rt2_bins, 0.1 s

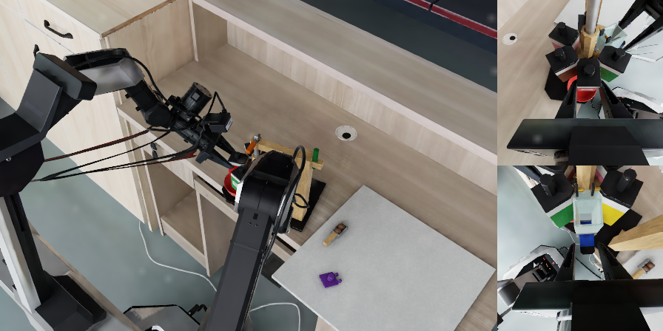R 426 -104 115, 46 55 -70, 77 -64 1, 37. L 459 28 135, 30 -76 -57, -93 -38 2, 34. Camera -151 -547 1073, 50 43 -75, 65 -76 0

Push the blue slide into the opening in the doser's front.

0 127 126 130 128 128 127 163 128 128 128 128 128 128 255
